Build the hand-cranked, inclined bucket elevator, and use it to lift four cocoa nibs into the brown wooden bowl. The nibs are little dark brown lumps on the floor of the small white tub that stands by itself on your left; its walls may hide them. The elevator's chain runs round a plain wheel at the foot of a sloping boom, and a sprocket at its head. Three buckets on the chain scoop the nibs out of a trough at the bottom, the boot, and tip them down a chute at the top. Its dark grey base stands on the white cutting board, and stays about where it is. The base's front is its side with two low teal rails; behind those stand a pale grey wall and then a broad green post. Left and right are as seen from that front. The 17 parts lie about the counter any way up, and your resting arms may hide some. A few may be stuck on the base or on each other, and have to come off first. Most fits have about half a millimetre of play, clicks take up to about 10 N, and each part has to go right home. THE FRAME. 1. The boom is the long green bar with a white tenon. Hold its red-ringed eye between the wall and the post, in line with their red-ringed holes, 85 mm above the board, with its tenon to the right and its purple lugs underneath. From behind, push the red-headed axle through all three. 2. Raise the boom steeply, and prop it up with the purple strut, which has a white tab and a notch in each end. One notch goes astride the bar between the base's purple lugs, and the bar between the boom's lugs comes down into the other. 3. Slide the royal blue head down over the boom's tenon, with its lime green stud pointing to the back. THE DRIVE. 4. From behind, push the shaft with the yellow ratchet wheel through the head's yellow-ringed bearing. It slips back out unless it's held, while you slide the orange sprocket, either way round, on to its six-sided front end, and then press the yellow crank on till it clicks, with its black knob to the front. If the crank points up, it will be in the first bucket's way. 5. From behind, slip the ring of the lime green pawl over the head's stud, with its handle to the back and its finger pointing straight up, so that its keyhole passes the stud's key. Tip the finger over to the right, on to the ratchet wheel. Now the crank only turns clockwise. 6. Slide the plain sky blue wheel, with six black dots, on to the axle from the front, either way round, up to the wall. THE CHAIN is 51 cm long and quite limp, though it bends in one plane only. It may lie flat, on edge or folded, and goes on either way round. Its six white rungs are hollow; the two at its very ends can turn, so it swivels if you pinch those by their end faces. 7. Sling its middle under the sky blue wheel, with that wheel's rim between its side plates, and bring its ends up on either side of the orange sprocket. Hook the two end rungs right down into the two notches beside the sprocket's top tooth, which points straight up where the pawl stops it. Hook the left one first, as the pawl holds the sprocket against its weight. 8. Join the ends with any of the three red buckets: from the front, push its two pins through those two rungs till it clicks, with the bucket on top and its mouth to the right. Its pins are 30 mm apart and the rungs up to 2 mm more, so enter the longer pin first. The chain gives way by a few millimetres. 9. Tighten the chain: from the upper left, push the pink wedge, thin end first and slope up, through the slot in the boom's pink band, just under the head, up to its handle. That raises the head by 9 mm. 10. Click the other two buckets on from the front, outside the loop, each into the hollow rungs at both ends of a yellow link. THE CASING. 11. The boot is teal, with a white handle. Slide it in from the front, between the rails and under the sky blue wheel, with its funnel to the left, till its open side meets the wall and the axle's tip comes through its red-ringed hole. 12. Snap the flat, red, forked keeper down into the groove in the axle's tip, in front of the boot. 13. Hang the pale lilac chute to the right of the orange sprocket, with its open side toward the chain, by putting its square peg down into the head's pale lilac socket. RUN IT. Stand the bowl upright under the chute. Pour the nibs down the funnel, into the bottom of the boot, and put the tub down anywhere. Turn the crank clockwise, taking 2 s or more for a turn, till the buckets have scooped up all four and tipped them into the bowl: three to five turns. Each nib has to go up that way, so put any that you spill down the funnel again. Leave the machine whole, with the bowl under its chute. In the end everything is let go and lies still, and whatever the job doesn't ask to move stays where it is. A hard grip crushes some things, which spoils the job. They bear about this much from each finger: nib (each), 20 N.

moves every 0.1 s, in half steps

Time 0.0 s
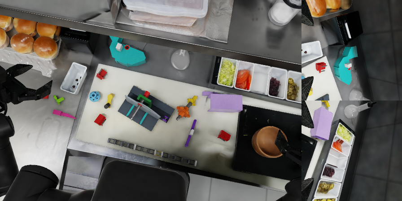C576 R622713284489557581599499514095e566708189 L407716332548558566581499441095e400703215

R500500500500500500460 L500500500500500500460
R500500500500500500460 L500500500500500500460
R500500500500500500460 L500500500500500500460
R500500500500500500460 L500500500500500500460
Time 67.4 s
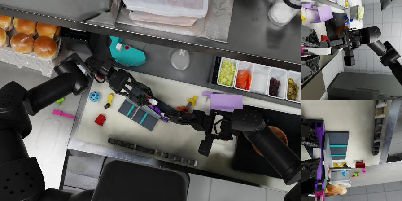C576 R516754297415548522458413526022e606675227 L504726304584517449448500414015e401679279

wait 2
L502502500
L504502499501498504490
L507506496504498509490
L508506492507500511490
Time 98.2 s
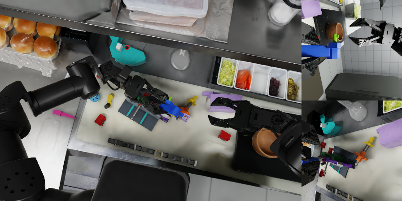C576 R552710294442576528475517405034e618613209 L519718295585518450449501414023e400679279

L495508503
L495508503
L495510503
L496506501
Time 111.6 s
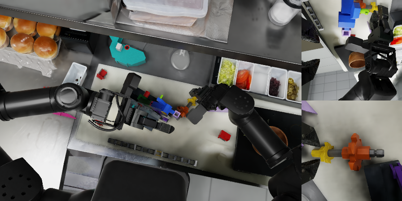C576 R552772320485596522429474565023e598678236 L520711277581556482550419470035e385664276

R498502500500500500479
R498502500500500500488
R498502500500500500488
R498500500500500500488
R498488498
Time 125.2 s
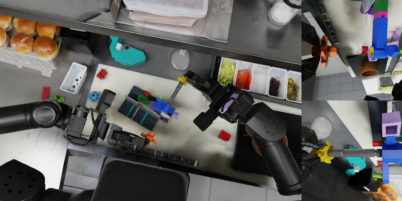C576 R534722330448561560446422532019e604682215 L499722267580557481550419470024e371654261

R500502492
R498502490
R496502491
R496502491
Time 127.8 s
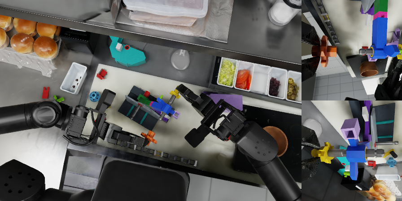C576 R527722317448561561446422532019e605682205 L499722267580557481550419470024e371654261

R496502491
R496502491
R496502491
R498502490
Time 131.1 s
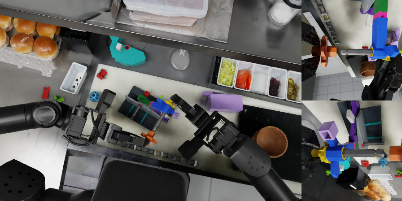C576 R522722308449560561446422532019e606682199 L499722267580557481550419470024e371654261

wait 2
L505500503
L509500504500498498490
L510498510
L509500512
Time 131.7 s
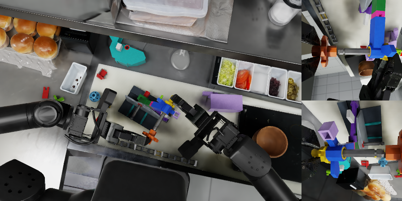C576 R522722308449561561446422532019e606682199 L501722268581556482550419470024e372655262

L506500509
L504498509
L504498509
L507498511
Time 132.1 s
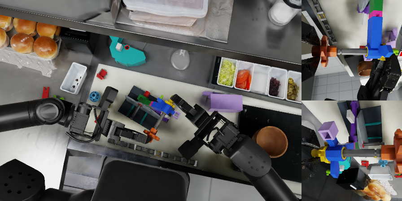C576 R522722308449561561446422532019e606682199 L502722269581556481550418471024e373656263

L507498511
L507500515
L508498517
L504498509
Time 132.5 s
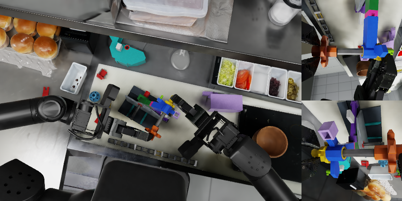C576 R522722308449561561446422532019e606682199 L503722272581556482550418471024e374657265

L501500504
hold
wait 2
L504500509
L510500518
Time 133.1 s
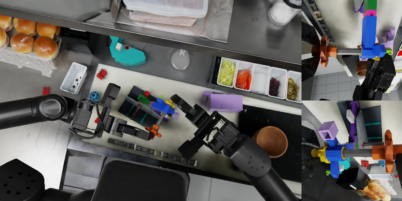C576 R522722308449561561446422532019e606682199 L504722273581556481550418471024e374658265

L513500524
L513500524
L513500524
L513500524
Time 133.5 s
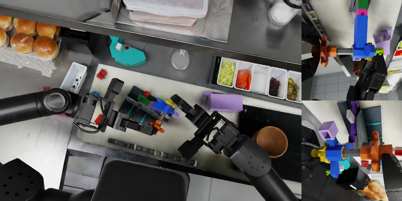C576 R522722308449561561446422532019e606682199 L506722277581556481550418471024e377660268

L513500524
L511500524
L508500517
L507500515
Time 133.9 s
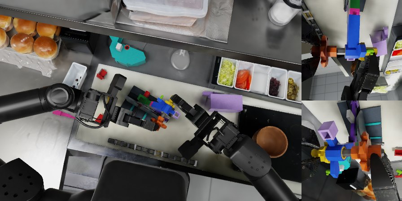C576 R522722308449561561446422532019e606682199 L508722280581556481550418471024e379661271

L507500515
L507500515
L505500513
L505498511
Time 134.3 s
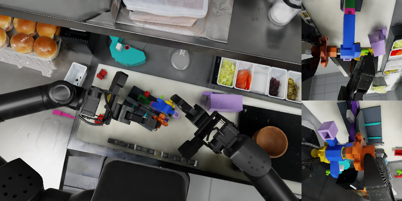C576 R522722308449561561446422532019e606682199 L509722282581556481550418471024e380662272

L505498511
L505500513
L505500513
L502498510
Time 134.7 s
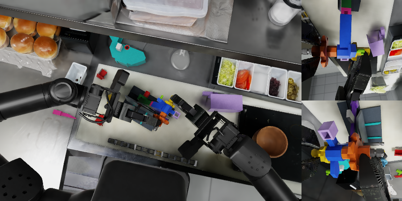C576 R522722308449561561446422532019e606682199 L510722284581556481550418470024e381662273

L499498506
L499500504
hold
L501500504
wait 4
L500500502502498500514
L500500502502498500512
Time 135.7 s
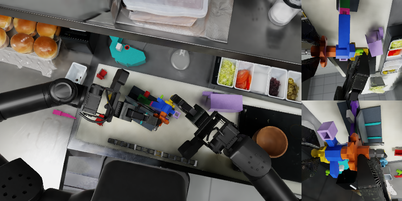C576 R522722308449561561446422532019e606682199 L510722285581556483550419470029e381662273

L498500498500500500510
L498500490
L501500494
L499500496
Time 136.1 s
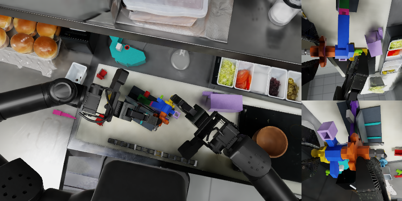C576 R522722308449561561446422532019e606682199 L510722285581556483550419470035e381661272

hold
L472480502
L443462511
L458470515
L488488509
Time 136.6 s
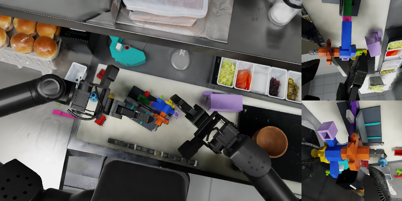C576 R522722308449561561446422532019e606682199 L503717286581556482550419470035e377657269

L502496500
hold
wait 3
L468512521502498510500e492490493
L391532563507492531500e476468477
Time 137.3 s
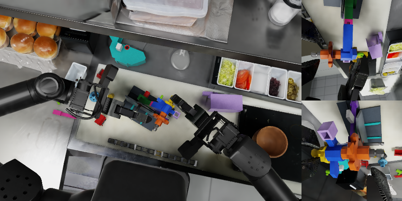C576 R522722307449561561446422532019e606682199 L497719288577561483555422470035e376655269

L325538598512486546500e463450461
L345522588511486539500e467456464
L426504543506492517500e485478481
L484498510
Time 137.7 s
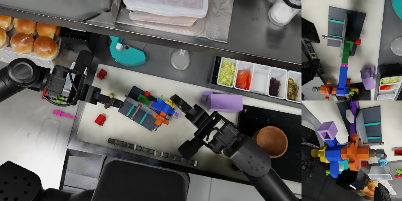C576 R522722307449561561446422532019e606682199 L474723301564576492572437471035e371649264

hold
hold
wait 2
L497508505500500502500e503504503
L490530521500498510500e511514514
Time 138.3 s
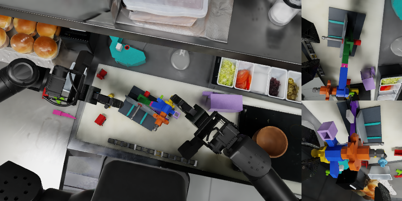C576 R522722307449561561446422532019e606682199 L474724302563578492573438470035e372650264

L483560536500496520500e523528530
L478584548501494531500e536538543
L470600552500494539500e548546551
L467604552499496543500e559550554
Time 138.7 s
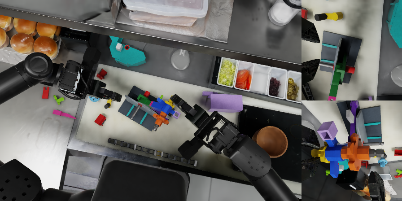C576 R522722307449561561446422532019e606682199 L467742312542591495587458473035e379657272

L461602547498498546500e565550553
L462594541500498547500e568546548
L465578534500500545500e567540543
L471560525500502539500e561532534
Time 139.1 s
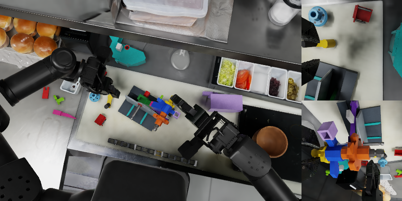C576 R522722307449561561446422532019e606682199 L459759320510599495596489474035e392665281

L478542519500502529500e548524524
L486524509500502518500e530514514
L495510503500500508500e513506505
hold
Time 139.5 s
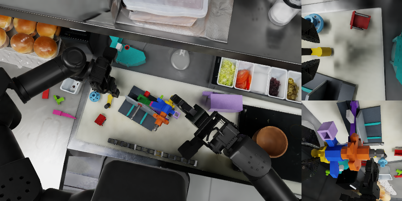C576 R522722308449561561446422532019e606682199 L456764322499600496596500473035e398668284

hold
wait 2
L502514500
L502528500
L501536496
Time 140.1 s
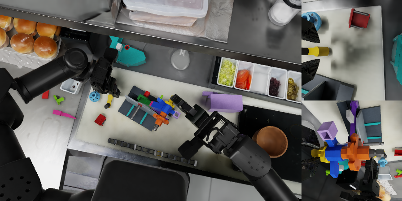C576 R522722308449561561446422532019e606682199 L457767322499600496596500473035e399669284

L501536494498500498500
L501524496
L498514498
L500506498500500500475
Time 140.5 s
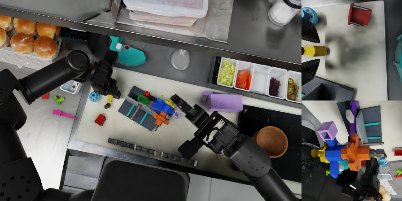C576 R522722308449561561446422532019e606682199 L457771322499600495596499473033e400671284

L500502498500500500475
L500500498500500500480
L500500498500500500488
L500500500500500500488
L500500500500500500488
L500466500
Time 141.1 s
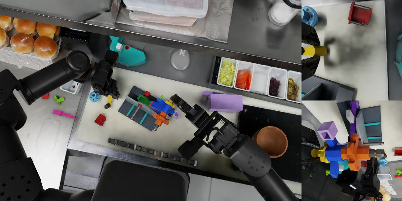C576 R522722308449561561446422532019e606682199 L457770321499600494596499473023e400671284

L500430500
L502446508
L502480508
hold
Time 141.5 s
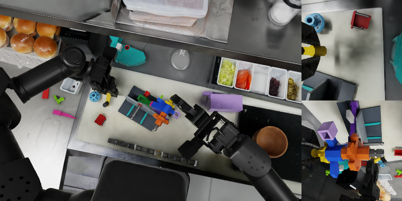C576 R522722308449561561446422532019e606682199 L457763321499600495596499473023e397668284

hold
L506498490502500498490e492502493
L520494469502500489490e475504481
L534484441500502482490e459508464
L539474426501502477490e448506452
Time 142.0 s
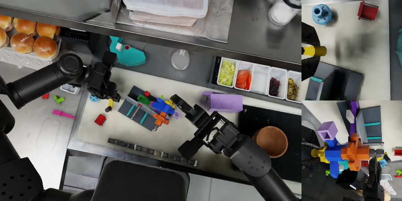C576 R522722308449561561446422532019e606682199 L461760314508600496596491473023e392669279

L540466421503502475490e445500447
L531464430502502479490e451496454
L520474451501502487490e469496470
L510488479e487498487
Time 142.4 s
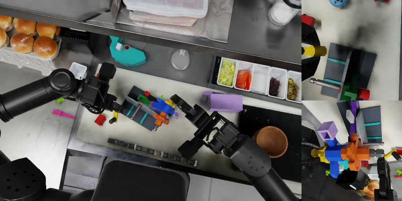C576 R522722308449561561446422532019e606682199 L467755302520598497594480471023e384668272

L503496495
hold
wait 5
L497504497502498502490e495498495
L490512484507498503490e484494485
